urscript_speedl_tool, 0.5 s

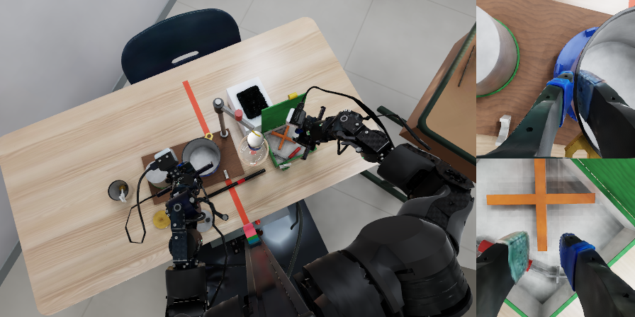R 181 709 218, -39 91 17, 40 0 92, 20. L -153 669 118, -19 77 61, 87 -15 47, 3. Camera 770, 0 98 20, 100 0 0

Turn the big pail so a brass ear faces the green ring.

speedl(in_tool([0.000, 0.000, 0.000, 0.00, 0.00, 0.00]), a=5) # right
rq_move(200) # right
speedl(in_tool([0.028, 0.005, 0.025, -0.42, -0.11, 0.50]), a=5) # left
rq_move(255) # left
